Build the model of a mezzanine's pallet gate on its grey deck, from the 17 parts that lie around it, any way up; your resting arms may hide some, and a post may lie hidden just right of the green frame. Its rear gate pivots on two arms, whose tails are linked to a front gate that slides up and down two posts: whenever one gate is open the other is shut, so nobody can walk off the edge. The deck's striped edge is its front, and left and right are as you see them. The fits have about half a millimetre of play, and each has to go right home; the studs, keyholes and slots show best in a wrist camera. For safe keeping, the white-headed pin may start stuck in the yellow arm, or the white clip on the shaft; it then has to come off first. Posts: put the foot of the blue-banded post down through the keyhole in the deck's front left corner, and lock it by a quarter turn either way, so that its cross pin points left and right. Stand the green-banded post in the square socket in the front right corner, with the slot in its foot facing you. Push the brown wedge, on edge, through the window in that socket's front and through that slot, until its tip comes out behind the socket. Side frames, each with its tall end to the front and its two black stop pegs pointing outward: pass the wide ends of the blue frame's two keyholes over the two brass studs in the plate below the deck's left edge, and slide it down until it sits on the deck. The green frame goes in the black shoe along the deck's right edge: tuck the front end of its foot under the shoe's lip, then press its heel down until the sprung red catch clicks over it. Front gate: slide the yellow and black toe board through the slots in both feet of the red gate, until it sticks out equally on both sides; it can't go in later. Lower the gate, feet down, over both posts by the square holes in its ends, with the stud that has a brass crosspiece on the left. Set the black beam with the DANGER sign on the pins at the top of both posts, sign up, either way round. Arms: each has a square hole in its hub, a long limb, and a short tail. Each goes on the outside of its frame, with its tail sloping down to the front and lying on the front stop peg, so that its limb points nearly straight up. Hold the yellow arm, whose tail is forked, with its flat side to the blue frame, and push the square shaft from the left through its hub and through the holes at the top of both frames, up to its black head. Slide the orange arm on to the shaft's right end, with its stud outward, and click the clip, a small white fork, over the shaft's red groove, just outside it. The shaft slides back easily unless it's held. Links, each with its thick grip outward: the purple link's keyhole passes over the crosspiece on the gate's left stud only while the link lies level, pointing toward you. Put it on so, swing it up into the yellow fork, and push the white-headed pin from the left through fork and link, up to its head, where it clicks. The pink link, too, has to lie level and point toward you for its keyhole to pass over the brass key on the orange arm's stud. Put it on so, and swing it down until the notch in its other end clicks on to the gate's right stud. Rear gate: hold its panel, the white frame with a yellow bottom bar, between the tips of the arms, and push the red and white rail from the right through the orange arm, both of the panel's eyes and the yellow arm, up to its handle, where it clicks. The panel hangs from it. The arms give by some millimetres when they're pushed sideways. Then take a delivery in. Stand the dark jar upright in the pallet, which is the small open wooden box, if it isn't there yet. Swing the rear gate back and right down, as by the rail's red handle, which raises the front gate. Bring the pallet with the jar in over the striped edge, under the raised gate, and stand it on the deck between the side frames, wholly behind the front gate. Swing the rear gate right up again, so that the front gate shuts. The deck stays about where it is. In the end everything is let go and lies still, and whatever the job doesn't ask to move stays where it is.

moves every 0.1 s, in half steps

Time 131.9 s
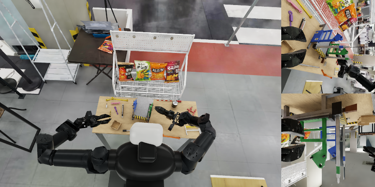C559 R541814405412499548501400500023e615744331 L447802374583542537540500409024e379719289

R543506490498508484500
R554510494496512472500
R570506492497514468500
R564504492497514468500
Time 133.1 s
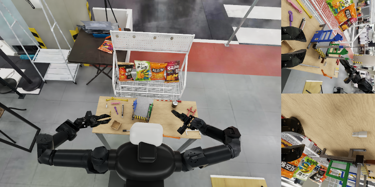C559 R582824400452558566437425520023e640725302 L447802374583542537540500409024e379719289

R562506494497514468500
R562506494497514468500
R562508492495514468500
R562508494497514468500
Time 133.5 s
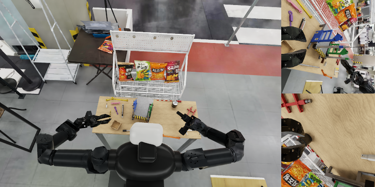C559 R596827398475570567423444530023e641724296 L447802374583542537540500409024e379719289

R564508494497514468500
R564510492495516468500
R564508494497516468500
R562510494496514466500
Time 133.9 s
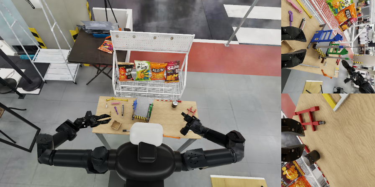C559 R611829397501575567416465541023e641724296 L447802374583542537540500409024e379719289

R559514491494512466500
R559516489495512468500e494516512
R563516490495514468500e493518516
R557516491496514472500
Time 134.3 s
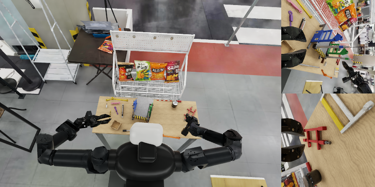C559 R624831395526574562414487550023e640726299 L447802374583542537540500409024e379719289

R536510498497508480500
R525518502497504488500
R522522505498504492500
R519522504498504492500
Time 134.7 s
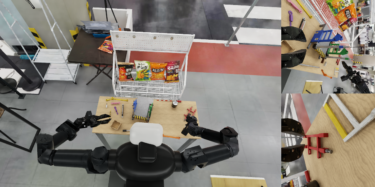C559 R629835396534572560416495553023e638728304 L447802374583542537540500409024e379719289

R517520502499502494500
R513516503
R513514501499502496500
R511512502
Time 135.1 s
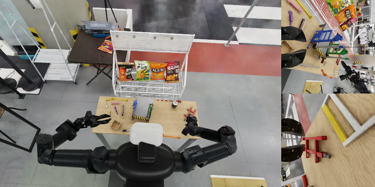C559 R632838396537571560416498554023e637730307 L447802374583542537540500409024e379719289

R509512502499502496500
R511512504
R506508501
R504504499
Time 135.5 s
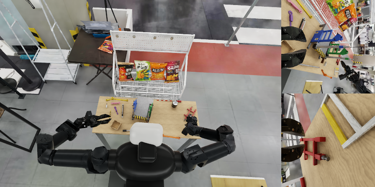C559 R633839397538571559416499555023e636731308 L447802374583542537540500409024e379719289

hold
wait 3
R505512505500502498508
R510522508500502498508
R508520508500500500506
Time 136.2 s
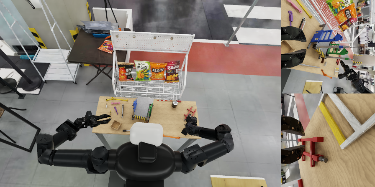C559 R634842398539571559417500555028e635732310 L447802374583542537540500409024e379719289

R510516506
R506512509
R504512509
R503506505
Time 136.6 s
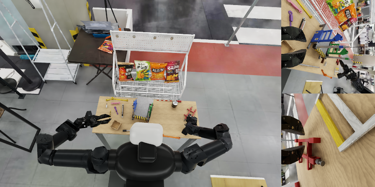C559 R635845399539571559417500555030e633734312 L447802374583542537540500409024e379719289

R503506505
R504510507
R504510507
R503506503
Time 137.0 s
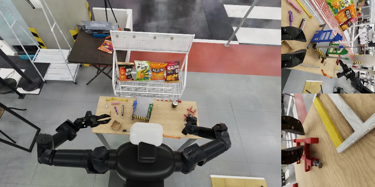C559 R636847400539571559417500555030e633735313 L447802374583542537540500409024e379719289

hold
hold
hold
hold
R500498502500502500470
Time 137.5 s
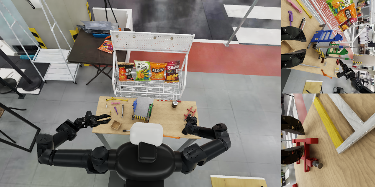C559 R636847400539571559417500556027e632735313 L447802374583542537540500409024e379719289

R500498502500502500470
R500500500500500500478
R502500500500500500492
R502500500500500500492
R502500498500500500492
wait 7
R490472500500496498492 L498506502493494506494
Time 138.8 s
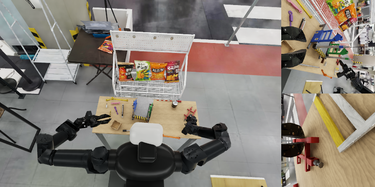C559 R636846400539571558417500556009e633734313 L446803374583543537541499409023e379719289

R481444498500494498492 L495514505486488509494
R474426504502494500492 L496508509486484509500
R481452508 L498500509493490506500
R468462505502490502492 L499500506495492505500
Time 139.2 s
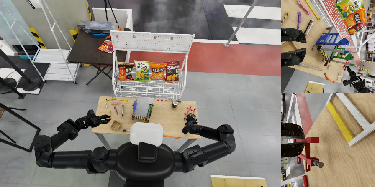C559 R632836399537570560414501552009e636729308 L446805375577551539549494413019e379717286

R454458498500484498492 L494512508490486509500
R444448498500484498492 L497512507486484509500
R460464503502490500492 L499502506491492504500
R460464503502488502492 L499500506493492504500
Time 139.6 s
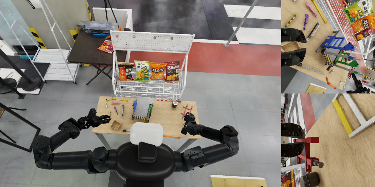C559 R623829399533570563410502544009e638726305 L445807375571557541556490418019e379716285

R452458499502484500492 L493512506488486509500
R441450501502484498492 L497510507486486509500
R460466503502490498492 L500502508493492506500
R458464504502488500492 L500504508493490506500
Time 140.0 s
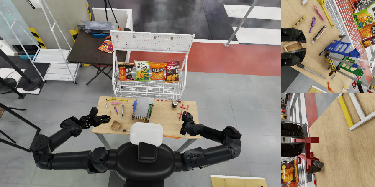C559 R613822398527570567406503534009e640724302 L444811377563566542565486425019e379716285

R451458499502484498492 L497512505488486509500
R439448502502482500492 L501510506486486509500
R460464505502488500492 L502502508493492506500
R460462505502488500492 L502504508493492506500
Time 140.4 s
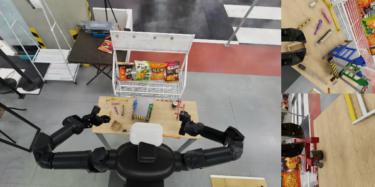C559 R605815397521569569403504525009e640722300 L443813377556572541571484431019e379716286

R449458499502484498492 L495512507488486509500
R437448502503482497492 L502510508485486507500
R460464503502488500492 L504504507493492504500
R458464504502488500492e501502494 L499506506493492506500
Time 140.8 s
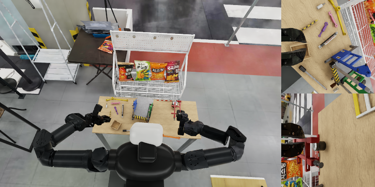C559 R595809396514569571401505515009e641721299 L443815378549578539577482439019e379716290

R449460501502484498492e501502496 L493512506488486509500
R434454499502480500492 L498510509486486509500
R461470499502488500492 L498504509491492506500
R459468501502488500492 L498506509491492506500
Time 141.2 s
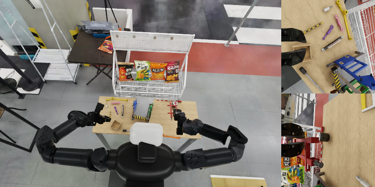C559 R585802395507569572400506503009e641721299 L442818379540585535584482449019e380717296

R449462499502484498492 L494512508488486509500
R433452501503480497492 L498512509488486509500
R455466502502486498492 L497508507491492506500
R455468502502486498492 L495508507491490506500
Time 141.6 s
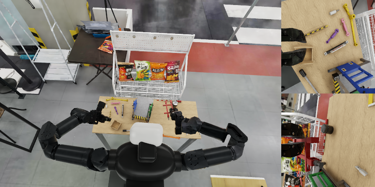C559 R575796394500569572401508492009e640719302 L441821380532590531589483458019e382717302

R445462500502482498492 L494512508488486509500
R432454499502480500492 L498514509486486509500
R455466502504488499492 L498508509491492506500
R455468502503486497492 L497506507491490506500
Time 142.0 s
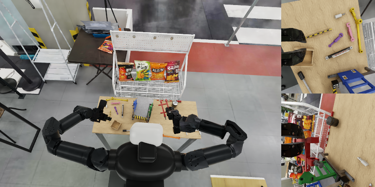C559 R564790393493569572402509482009e639717306 L440823381524594526593485467019e384718308

R444466498502482498492 L493512506488486509500
R430456500502478498492 L497514507486486509500
R455468500502486498492 L497508505491490506500
R455468502504486499492e489498523 L497510503491490506500
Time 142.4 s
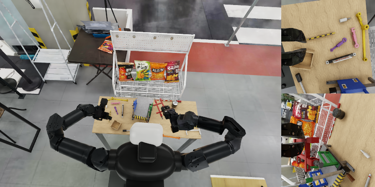C559 R554784393486569571405511470009e636714311 L439826382517597520597488477019e387719314

R444468498502482498492e486496530 L493514504486486509500
R429464496502478498492 L497516505484486510500
R453474501502486500492 L497510505491492506500
R455472502502488500492 L495512503491492506500
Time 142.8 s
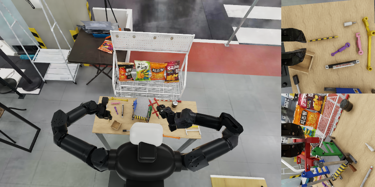C559 R543779391478569569409512459009e633713317 L439828382510599512599492486019e390720321

R444468498502484498492 L492516502486486509500
R430460500503478497492 L497518505484486510500
R457472502503486497492 L497512503491492506500
R457474502503486497492 L496528501493494506500
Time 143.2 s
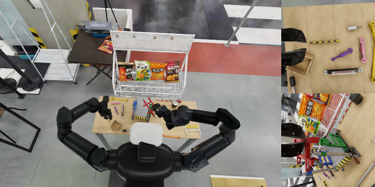C559 R532774390471569566415514449009e629709324 L438831384504600505600496495019e395722327

R442472499502482498492 L494548499491490506500e526510531
R430464500502480498492 L496558499491490506500
R455474502502488498492 L494536499495496505500
R455474502504486499492e475494526 L498514498
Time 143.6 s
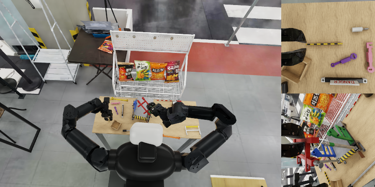C559 R521769390465569563422515440009e623705330 L437839384500600501600500499019e399724331

R442474497502482498492e468492532
R432472497502480498492
R453478501502486500492
R464480502502490500492
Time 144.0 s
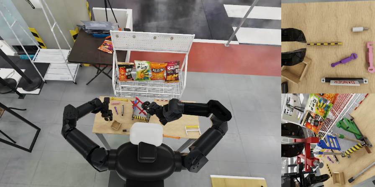C559 R511766389459570559429516431009e617704335 L437839383500600500600500499019e399724332

R463484500502488498492
R463484498502488498492
R474486502502492500492
R478488501502494500492
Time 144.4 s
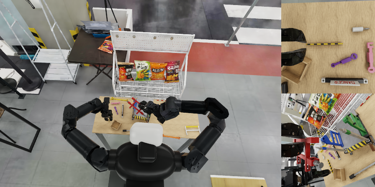C559 R505764388455570556434517426009e613702338 L437840383500600500600500499019e399724332

R482490502
R482490500502496500492
R484490502500494500492
R484490502
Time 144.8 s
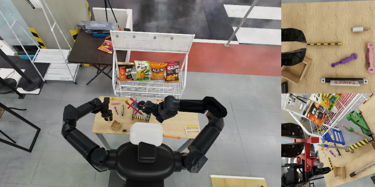C559 R501763388454570554437517424009e611701340 L437840383500600500600500499019e399724332

R484488504502496500492
R488492501
R495492503
R498494502
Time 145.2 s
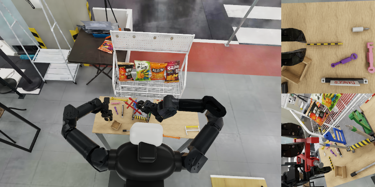C559 R500763388453570553438517423009e610700340 L437840383500600500600500500019e399724332

R498494502
R498494502
R498494502
R498494502
R498494502
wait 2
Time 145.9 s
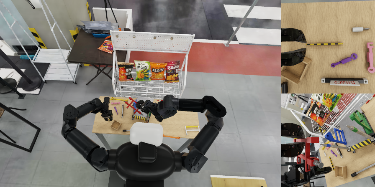C559 R500762388453570553438517423009e609700340 L437840383500600500600500500019e399724332

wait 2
L497512503500498500500
L493522504
L492524502
L496520501
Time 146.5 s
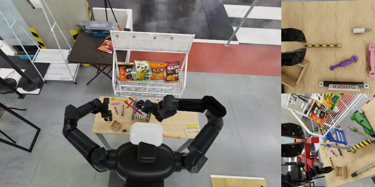C559 R500762388453570554438517423009e609700340 L436843384500600501600500501019e400726332

L500516500
L500514498
L500514498
L500514500
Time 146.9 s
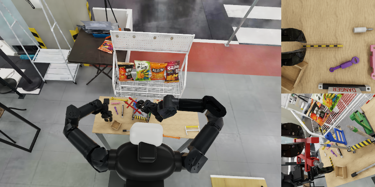C559 R500762388453570554438517423009e609700340 L436846384500600501600500501019e401727333

L500514500
L500508500
hold
hold
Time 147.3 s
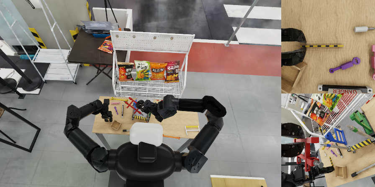C559 R500762388453570554438517423009e609700340 L436848384500600500600500501019e402728333

hold
L500500500498500500482
L500500500498500500482
L502500500500500500489
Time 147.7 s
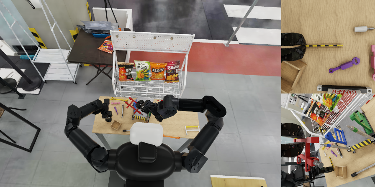C559 R500762388453570554438517423009e609700340 L436848384500600500600500501004e402728334

hold
hold
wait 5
L503456497503498493498
L509414494506494488498
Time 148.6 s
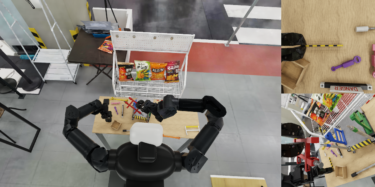C559 R500762388453570554438517423009e609700340 L436843383503600500600497502003e399726330

L516402498512490479498
L528414496516490470498
L527426492515488468498
L527428494516486470498
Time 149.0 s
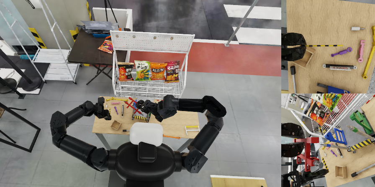C559 R500762388453570554438517423009e609700340 L440828381519598510598480508003e389720318

L528430498518486469498
L528430496517488467498
L526434496516488470498
L524434499516488470498
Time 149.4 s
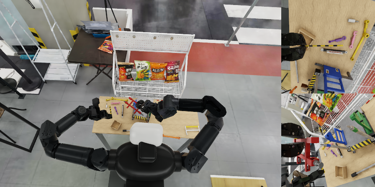C559 R500762388453570554438517423009e609700340 L446814380539589523590457513003e382717303

L528436498516488470498
L524438499516486470498
L528440498515488468498
L526444498516488470498
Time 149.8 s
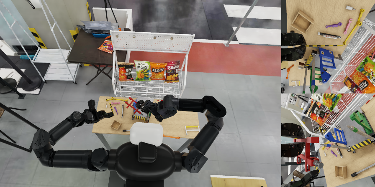C559 R500762388453570554438517423009e609700340 L453799381557572539574434514003e379715289

L526448498514488470498
L526450496513488468498
L525452501513488468498
L527454500514488470498
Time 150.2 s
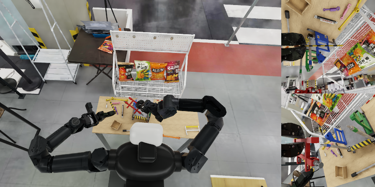C559 R500762388453570554438517423009e609700340 L457789381566556550558420512003e378714281

L529454502514488470498
L529456500514488470498
L527460502513488468498
L527462502513488468498
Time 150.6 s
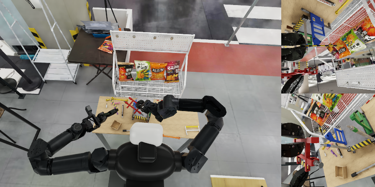C559 R500762388453570554438517423009e609700340 L462779383571533562538408506003e379715277

L528464504514488470498
L534464505513490468498
L534466507513490468498
L532468507514490470498
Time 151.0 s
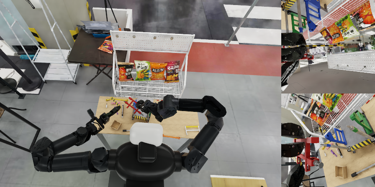C559 R500762388453570554438517423009e609700340 L468769385569506572513401496003e379717282

L532470507511490469498
L533472509511490469498
L533484501508494480498
L531496491504498489498
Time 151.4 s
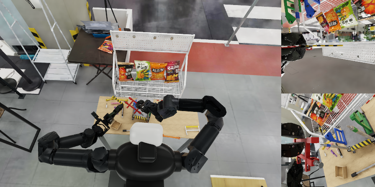C559 R500762388453570554438517423009e609700340 L473764387564489576496401489003e380720292

L521498491502498491498
L519498492503498493498
L517498494503498493498
L517498494501500494498
